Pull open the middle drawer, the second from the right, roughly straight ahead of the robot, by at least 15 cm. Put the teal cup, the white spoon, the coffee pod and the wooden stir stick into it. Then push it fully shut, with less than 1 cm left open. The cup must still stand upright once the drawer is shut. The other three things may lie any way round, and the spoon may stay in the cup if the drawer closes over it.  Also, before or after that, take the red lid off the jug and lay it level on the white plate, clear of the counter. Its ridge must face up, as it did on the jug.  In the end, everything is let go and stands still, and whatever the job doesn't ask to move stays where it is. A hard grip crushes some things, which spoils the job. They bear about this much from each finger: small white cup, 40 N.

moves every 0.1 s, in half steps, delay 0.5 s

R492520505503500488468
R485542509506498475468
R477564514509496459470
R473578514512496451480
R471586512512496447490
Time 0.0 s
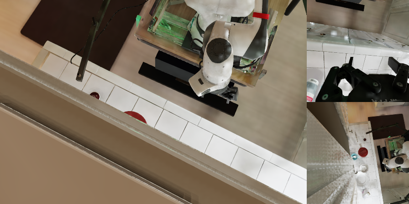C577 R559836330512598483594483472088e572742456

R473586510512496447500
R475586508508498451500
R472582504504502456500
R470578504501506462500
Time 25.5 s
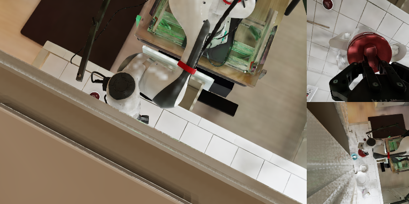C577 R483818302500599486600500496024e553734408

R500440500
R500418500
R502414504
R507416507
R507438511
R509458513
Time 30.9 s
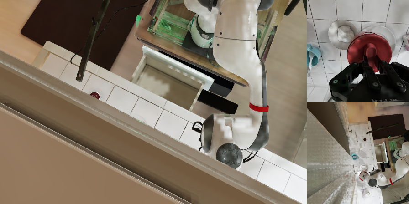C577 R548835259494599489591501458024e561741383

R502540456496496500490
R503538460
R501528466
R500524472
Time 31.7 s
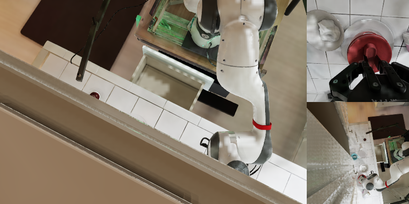C577 R554850251494599488591500459024e562747372

R498524480
R498520480
R497514482
R497508484
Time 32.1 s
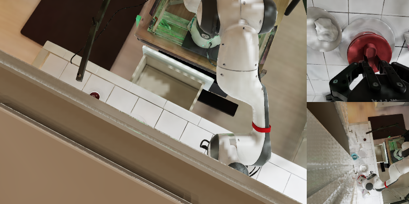C577 R554853249494599488591500459024e562748370

R497504484
R497502484
R497502484
R497502486
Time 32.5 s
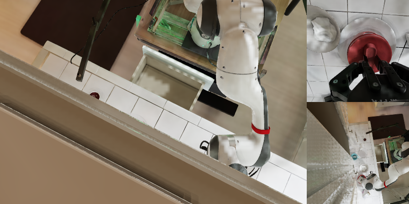C577 R554855249494599488591500459024e562749369

R497502490
R497502492
R498502496
hold
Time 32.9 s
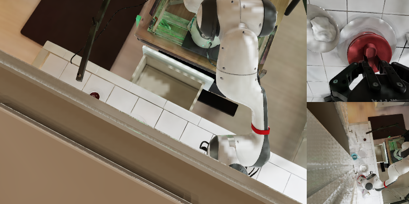C577 R555856248494599488591500459024e562749369

hold
hold
hold
R500508502
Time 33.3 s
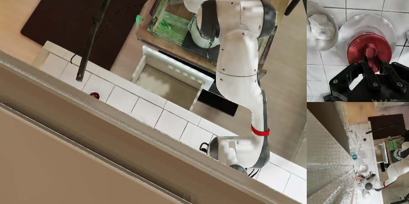C577 R554856247494599487591500459024e562750368

R500518502
R500526504
R500532504
R500524506
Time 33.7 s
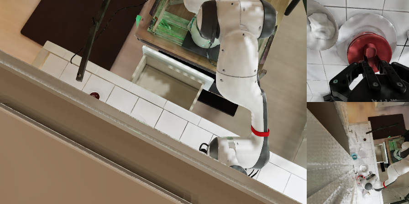C577 R554856247494599487592500460024e562750367

R500516506
R501506508
R503502508
R503500508500498498524
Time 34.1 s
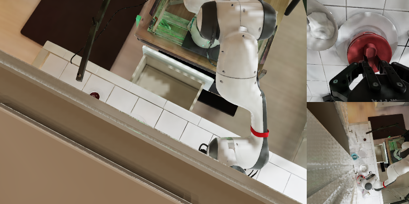C577 R554859246494599487592500460024e562751367

R503500508500498498524
R503500508502500498524
R503502510502500498517
R501502510502500500509
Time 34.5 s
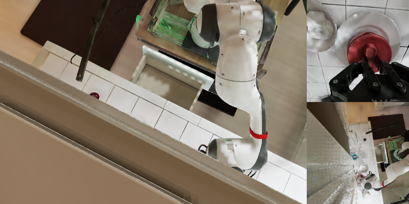C577 R554861246494599487592500460024e562752366

R501500508
R500498506
R500496506
R500496504
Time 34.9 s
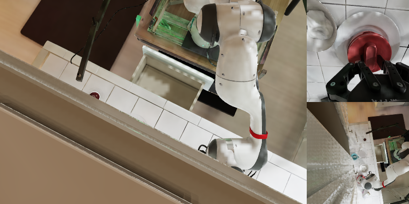C577 R554861246494599487592500461048e562752366

R500496504
R500496504
R500498504
R498476506
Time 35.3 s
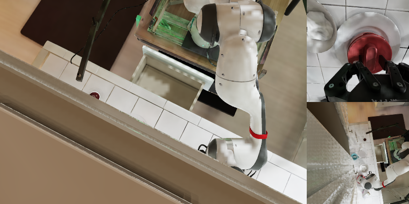C577 R554861247494599487592500461048e562752366

R496452506
R475440512500496500480
R453436518502492500480
R429454522502490498482
R414478525502488498492
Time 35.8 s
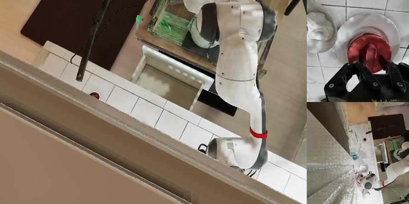C577 R554860247494599487592500461048e562751367

R406494528502488496500
R404502528502488496500
R408498525500490496500
R410494523498492498500
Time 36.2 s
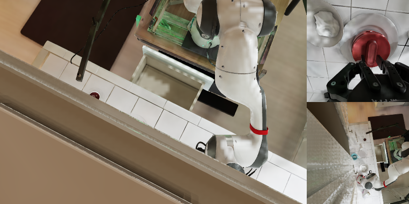C577 R551852248494599486593500463032e561749370

R414486523496496498500
R413482521494498498500
R415476521492502499500
R413472521490504499500
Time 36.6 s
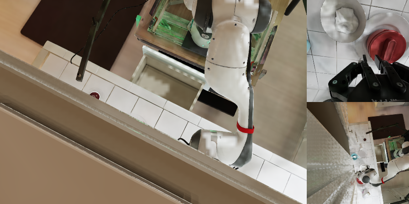C577 R536850252496599487595500469028e558747373

R413468521488508499500
R415466521488510499500
R415464521488512499500
R415464519486512499500
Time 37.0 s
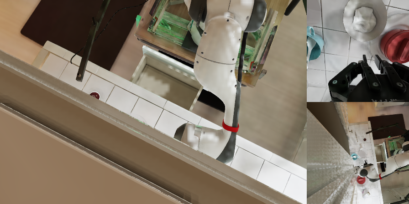C577 R523848256497599486596499471028e554745375

R415464519486514499500
R415466519486514499500
R415466521488514499500
R413466519488512501500
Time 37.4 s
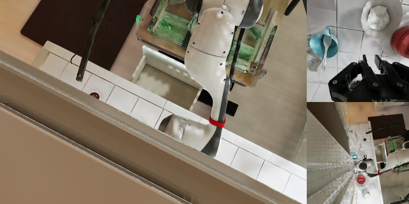C577 R508843261496598482594497466028e552743379

R413468521488514501500
R411470521488514501500
R412474523488518499500
R410476523490520499500
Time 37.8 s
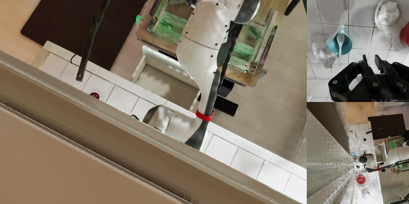C577 R497838264496597478592495460028e550742382

R408482525490522499500
R408486525492524499500
R406490528492526499500
R406494528494530498500
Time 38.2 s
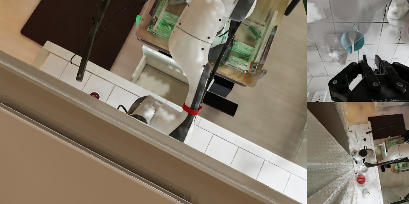C577 R484833269494596474589493454028e548741385

R406500528496534496500
R406506528498538496500
R408516529498540494500
R408524529500542494500
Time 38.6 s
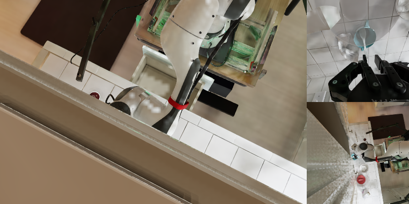C577 R470831276493596471582489444028e546741387

R408532529502544494500
R408538529504546494500
R410542529506548494500
R412546531507550491500
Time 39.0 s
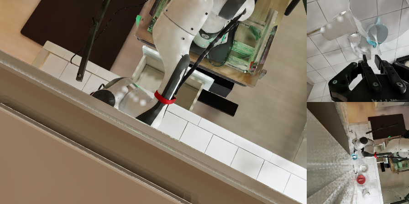C577 R460831283491595471574487434028e544741388

R416552533507550491500e453534464
R420556534509550489500e451536464
R425560538509550487500
R427562540511550487500
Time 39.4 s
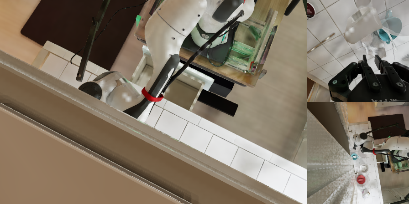C577 R449834292489596474558485420028e541742387

R427562540513550489500
R429562540513552489500
R427564540513552489500
R427564542513552487500
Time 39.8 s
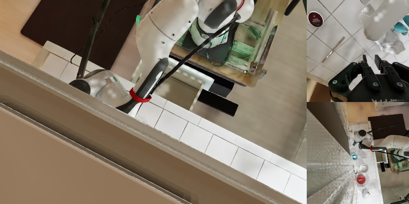C577 R438842301488597480534485407028e536745384

R425566542511552487500
R427564538511550487500
R442550523509538491500
R447546516507532493500
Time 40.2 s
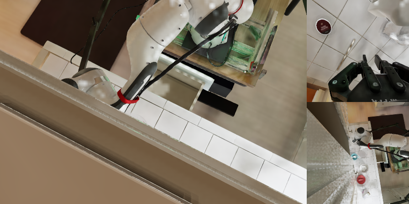C577 R432850308490599486514488402028e532748381

R453540512507530493500
R457538511507528493500
R457536511506526494500
R464528505504520496500
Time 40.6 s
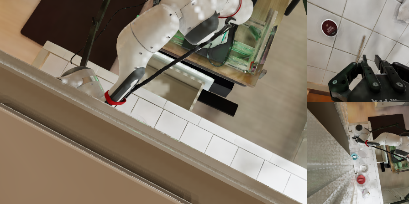C577 R423859318495600494488493401028e526754377

R468526503504518496500
R472524500504516496500
R472524500504516496500
R472524502504516496500
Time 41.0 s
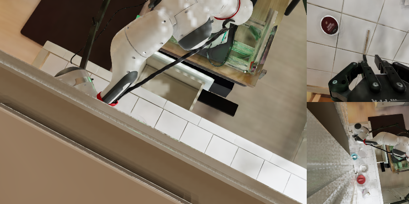C577 R420862321496600497478496403028e523757375

R472526502506516496500
R472526504506516496500
R476522500504512496500
R478520496504510496500
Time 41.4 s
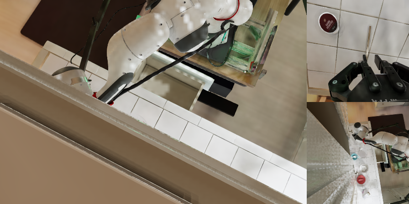C577 R417864323498600498471497404028e521760374

R481516493502508498500
R483514491502506498500
R485514491502506498500
R485514491502506498500
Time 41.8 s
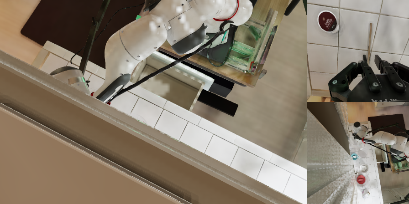C577 R416866325499600499466499406028e520761374

R485512491
R487508491
R491502493
R496496494
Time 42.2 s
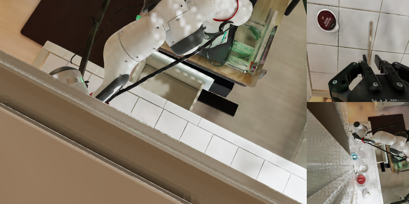C577 R415867325500600499465499406028e519762373

R500494496
R502494500
R504496500
R504498502
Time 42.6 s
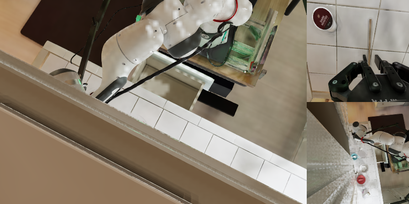C577 R413869324500600501463501407028e517765372

R504500502
R504500502
R504498504
R504498504
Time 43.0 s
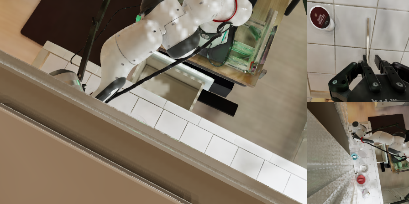C577 R412868324500600500463500407028e516766372

R504498504
R504498504
R503520510500504500500
R499540516500510500500
R499554514500510500500
R494562506498506502500
R490554499498504504500
R488542495498502506500
R488530495498502506500
R486522495498500506500
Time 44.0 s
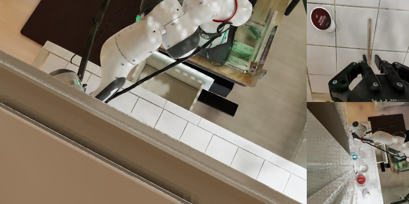C577 R414871325502600501461501408028e516766372

R488516495
R486514495
R488512495498500506472
R486512495498500506472
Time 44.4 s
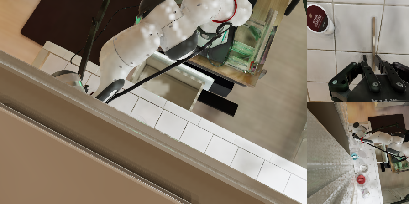C577 R414877326503600501459502409028e515768371

R488512495498500506474
R488512497498500506484
R490510497500500504493
R494508498
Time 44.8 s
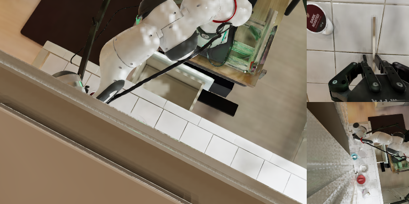C577 R414878326503600501459502409027e515768371

R496504498
R498502498
hold
hold
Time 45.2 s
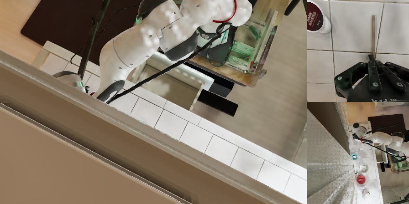C577 R413879326501600500459500409000e515768371

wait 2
R498488498
R498472498
R498452498
R498434500
R502430506
R509430509
R513446513
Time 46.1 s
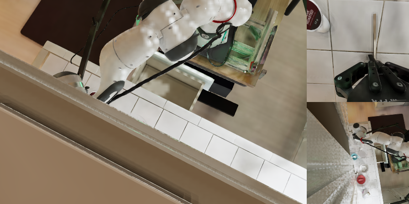C577 R413879326500600500459500409000e515769371

R515460513
R515472515504502496500
R513476515504502496500
R513478515504502496500
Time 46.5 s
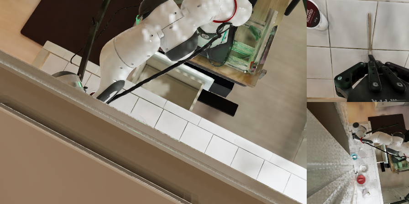C577 R411874324498600499459498409000e515768371

R513478515504500496500
R511478513
R509482509
R506490506
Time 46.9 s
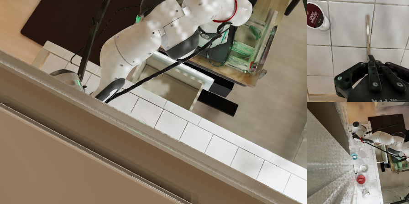C577 R411871324498600498459498409000e516766372

R504498504
R504504502
R502506502
R502506502
